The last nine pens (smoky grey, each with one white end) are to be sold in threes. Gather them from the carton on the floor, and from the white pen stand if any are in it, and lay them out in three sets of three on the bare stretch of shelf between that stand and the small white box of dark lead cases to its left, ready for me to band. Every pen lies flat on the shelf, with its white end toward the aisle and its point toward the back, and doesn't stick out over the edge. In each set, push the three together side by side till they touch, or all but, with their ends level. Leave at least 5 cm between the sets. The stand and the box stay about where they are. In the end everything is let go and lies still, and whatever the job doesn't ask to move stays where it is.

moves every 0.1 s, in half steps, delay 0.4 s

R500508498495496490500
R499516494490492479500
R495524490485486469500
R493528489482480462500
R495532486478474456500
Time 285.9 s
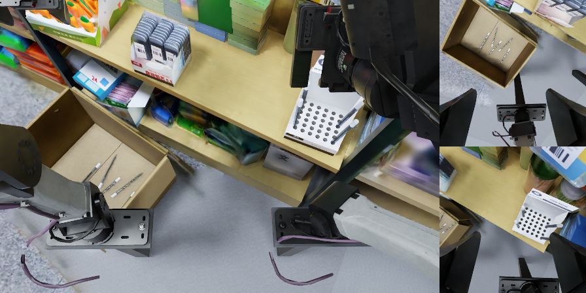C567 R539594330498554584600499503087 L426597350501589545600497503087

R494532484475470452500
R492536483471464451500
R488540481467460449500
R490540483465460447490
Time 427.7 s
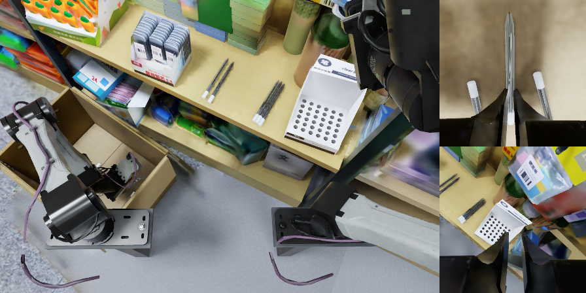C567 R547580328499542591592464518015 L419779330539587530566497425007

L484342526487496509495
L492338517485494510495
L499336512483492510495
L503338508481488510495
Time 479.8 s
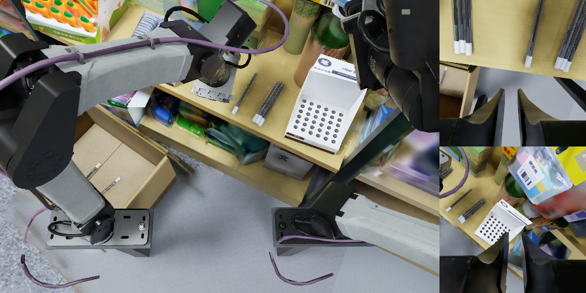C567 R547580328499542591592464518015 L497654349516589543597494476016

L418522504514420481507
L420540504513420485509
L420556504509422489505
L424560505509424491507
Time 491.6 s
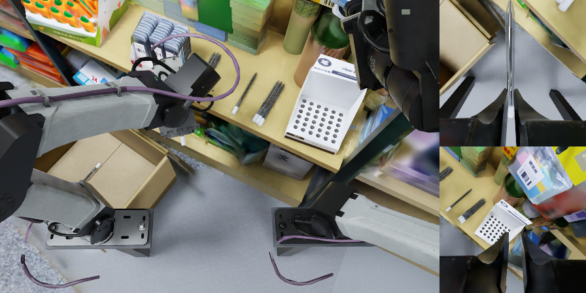C567 R547580328499542591591464518015 L478664337494588547598496519007

L603474586511566491494
L590492578507558493494
L565502564505544493494
L548504556505532491494
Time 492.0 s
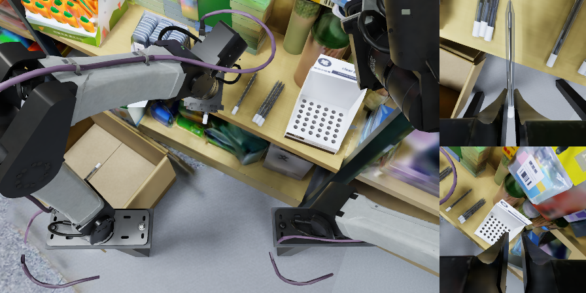C567 R547580328499542591591464518015 L494659348509588546599498484007

L531488547509518491494
L522474544513508489494
L520464542515506486494
L520464540515504486494
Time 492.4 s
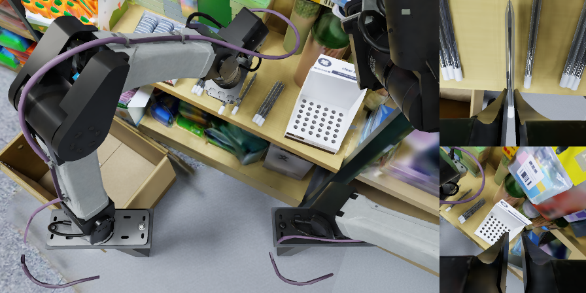C567 R547580328499542591591464518015 L503664354516591538592500460007

L520464540515504484494
L520464540515504484494
L520464540515504484494
L520464540515502484494
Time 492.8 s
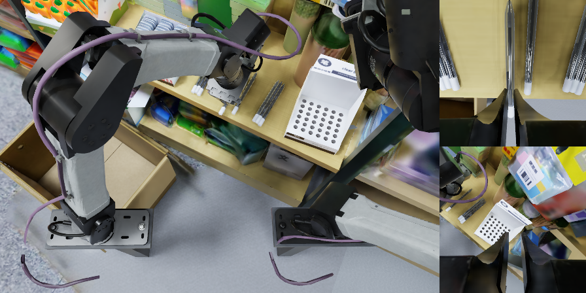C567 R547580328499542591591464518015 L504666355516592536590501457007

L520464540515502484494
L520464540515502484494
L520464538515502484494
L520464538515502484494
L520464538515502484494
L522464538515502484494
L522464538515504484494
L500500500500500500494
hold
L502498504
L507490513506500495494
L509488513505500493494
L505494508504500498494
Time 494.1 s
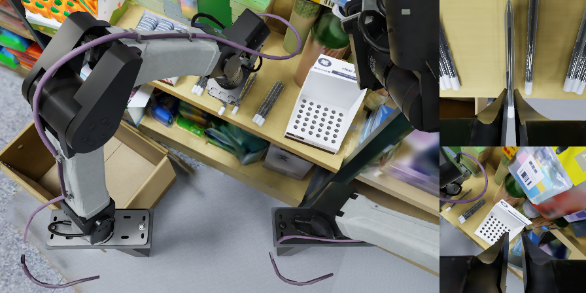C567 R547580328499542591591464518015 L503666354515592535590502456007

L504498504502500498494
L507496507
L509492511506500495494
L511492511506500495494
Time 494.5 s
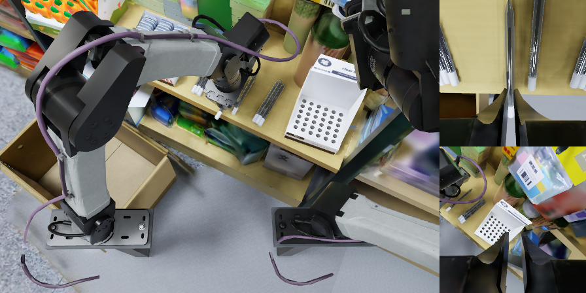C567 R547580328499542591591464518015 L502668353512594532590503456007

L509492511506500495494
L509492511506500495494
L509492511506500495494
L509492511506500495494
L509492513505500493494
L509492511506500495494
L509492511506500495494
L509492511506500495494
L509492511506500495494
L509492511506500495494
L509492511506500495494
L507492509504500496494
L507492509
L507492509504500496494
L507492509
L507492509
L507492509
L507492509
L507494509
L507494509
L507494509
L503486506506502495494
L498478502505502493494
L512470515511504487494
L525460526516506478494
L532460535518506476494
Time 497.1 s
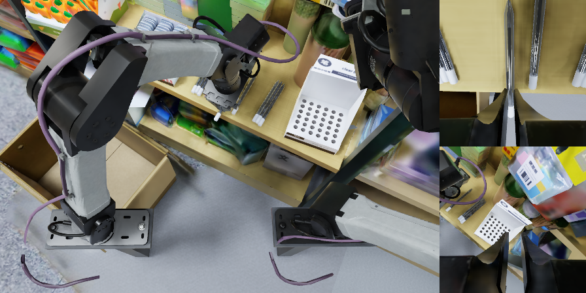C567 R547580328499542591591464518015 L501668352511594531590504456007

L532464539518506476494
L523474532512506483494
L515480529507504489494
L510484521503504494494
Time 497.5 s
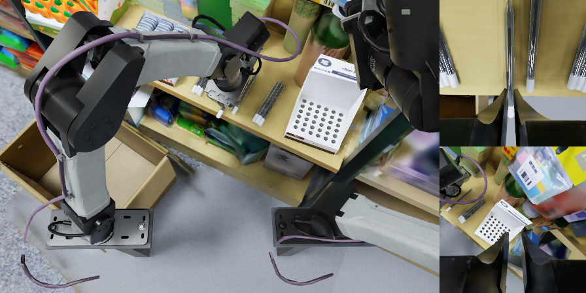C567 R547580328499542591591464518015 L503667354515593535590502456007

L510484519503504494494
L504490518504502496494
L497496514502500500494
L497496514
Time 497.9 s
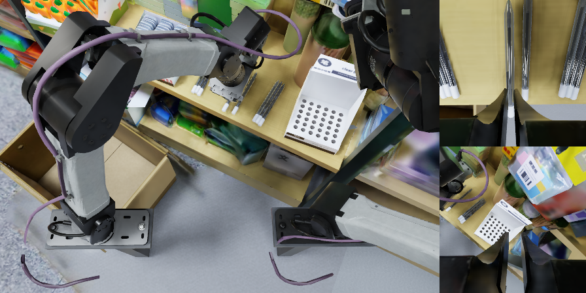C567 R547580328499542591591464518015 L506665357520590539589499455007

L497496512
L497496512
L497498510
L497498510
L497498510
L497498510
L497498510
L499498510
L501498508
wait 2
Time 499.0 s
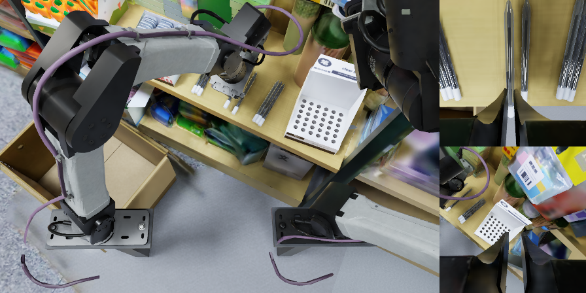C567 R547580328499542591591464518015 L507664359521589540590499455007

hold
hold
L504516498496502502494
L508528495494502505494
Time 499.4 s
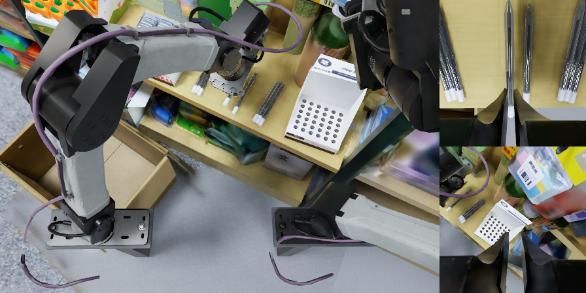C567 R547580328499542591591464518015 L507663360521589540590499456007

L509532493495502507494
L509530489494502505494
L511520491
L510512495498502502494
L510510495
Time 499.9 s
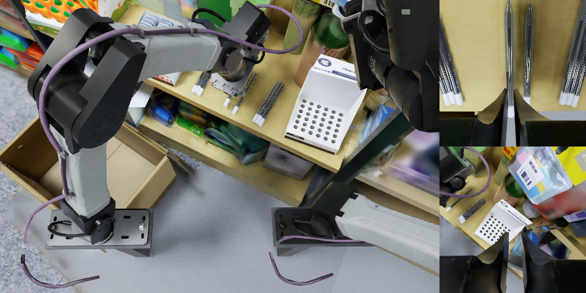C567 R547580328499542591591464518015 L507666360519590539589500455007

L510510495498502500494
L506506497
L502504500498500500494
L502504498
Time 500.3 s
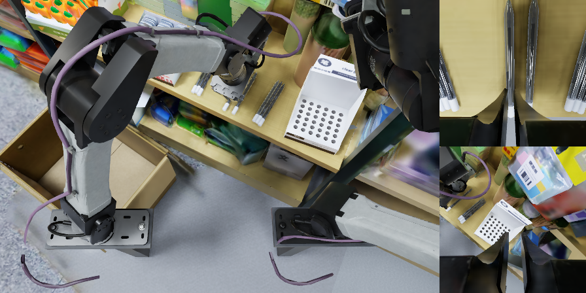C567 R547580328499542591591464518015 L506669360517591537589501455007

L502504496
L501504494
L501504494
L499504494
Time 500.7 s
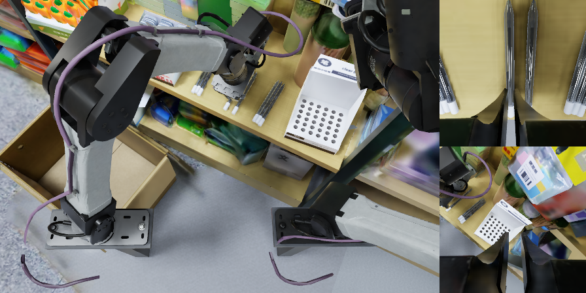C567 R547580328499542591591464518015 L507670360517591537589501455007

L499504494
L499506494
L499504494
L499504494
L499504494
L499504494
L499504494
L499504494
L499504494498500502514
L499504494498500502509
L499504494498500502507
L499504494
L499504494
L499504494
L499504494
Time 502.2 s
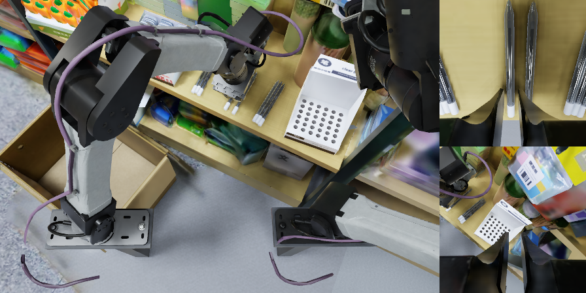C567 R547580328499542591591464518015 L507670361517591537589501455017

L506460501507500491500
L513414509517500484500
L495396492520500482500
L480382476520500480500
L442390462522480480500
L415410456520460480500
L402444461516444480500
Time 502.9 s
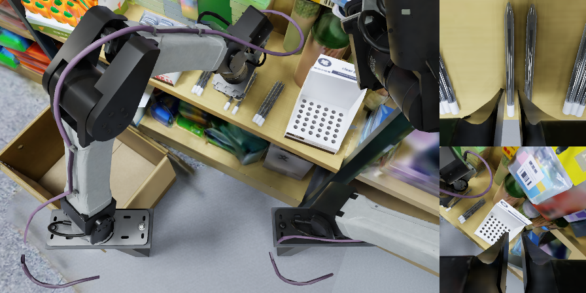C567 R547580328499542591591464518015 L508667361519591538589500455016

L398462480516430478500
L395492492512422481500
L395510498510420481500
L398522502510418483500
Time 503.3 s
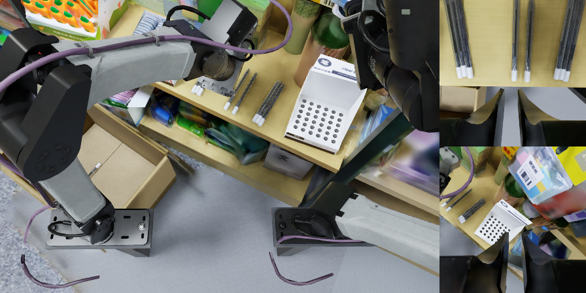C567 R547580328499542591591464518015 L500653354524585547592496461016

L400526506510418483500
L402534510511418485506
L403540514511420485506
L401554512507420489507
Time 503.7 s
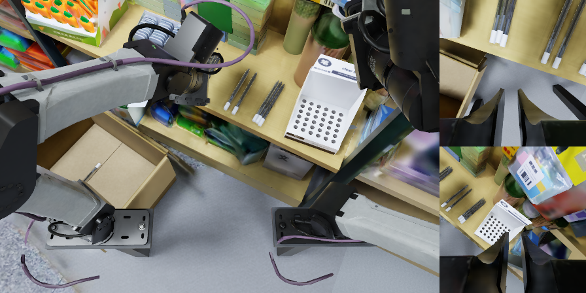C567 R547580328499542591591464518015 L484655349511584553599491493016

L398564510503420494500
L401568512503422494506
L400572510502422496505
L400568510506422495507
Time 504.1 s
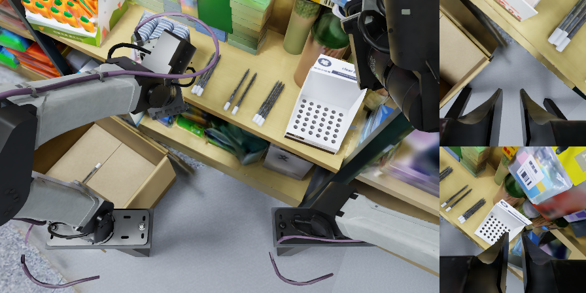C567 R547580328499542591591464518015 L469664347495586551595489529022

L403566514506424495500
L403564518508424497506
L406562521508424497500
L406564523510426499506
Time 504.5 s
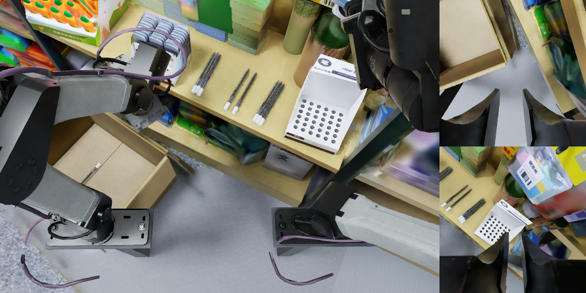C567 R547580328499542591591464518015 L454676346479589540577490563030

L404564528510426499500
L404566530510426501505
L402568530510426501500
L404574524508426501500
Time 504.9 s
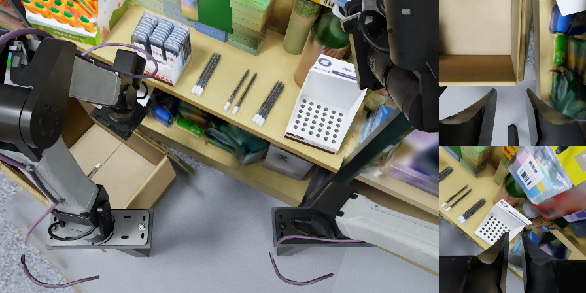C567 R547580328499542591591464518015 L442687346470591527553492585036

L403580516506428499500
L406586509502428498500
L412590501500428496500
L419596490495428494500
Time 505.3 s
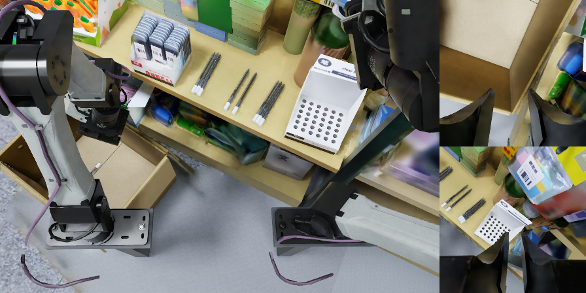C567 R547580328499542591591464518015 L427702347465593509514495599042

L426600479491428493500
L428608479491426493500
L431612475489426493500
L439618470489430493500
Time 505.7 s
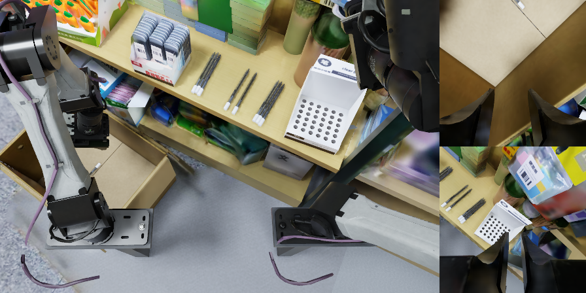C567 R547580328499542591591464518015 L412718348466594495478498598042

L445622467487432493500
L458620466487440493500
L471616467489448493500
L488598463489460493500
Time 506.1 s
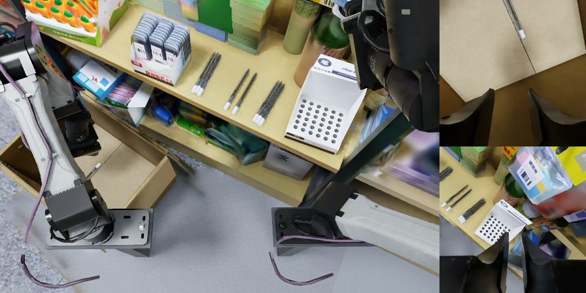C567 R547580328499542591591464518015 L398738350472595483445499584042

L498586462489468493500
L506564461487476493500
L508550463489480493500
L505526465490486497500
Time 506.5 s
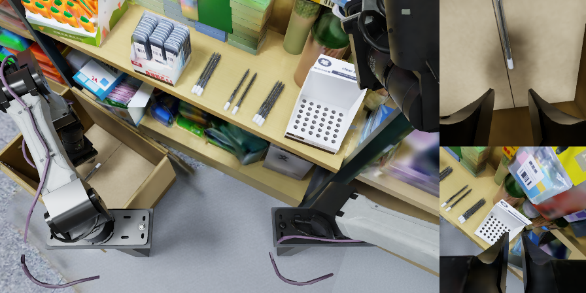C567 R547580328499542591591464518015 L388757351478595477426499568042

L501510470490492499500
L501500470490494499500
L503498472490494499500
L505498467490494499500
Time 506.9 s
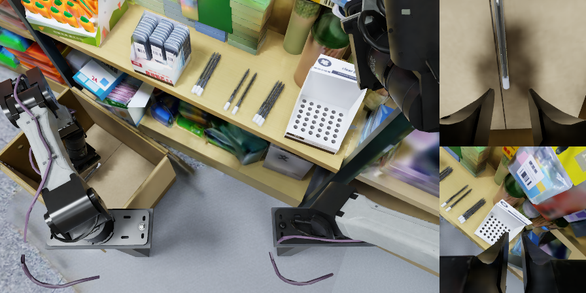C567 R547580328499542591591464518015 L386771350481595475419500559042

L505498467490494499500
L505498467490494499500
L505498467490494499500
L505498467490494499500
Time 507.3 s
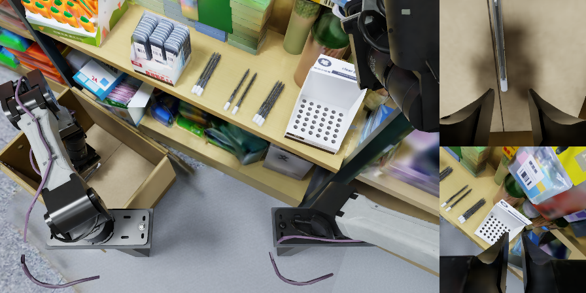C567 R547580328499542591591464518015 L386772350481595475419499558042

L505498467490494499500
L505498471490496499500
L502496482492498501500
L501496488494500501500
L501496488494500501500
L499498488494500501500
L499496490
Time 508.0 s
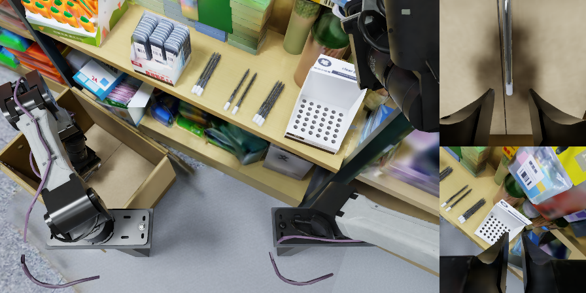C567 R547580328499542591591464518015 L386772348483595473417501556042

L499498490
L499498490
L497498492
L497498492
L497496492
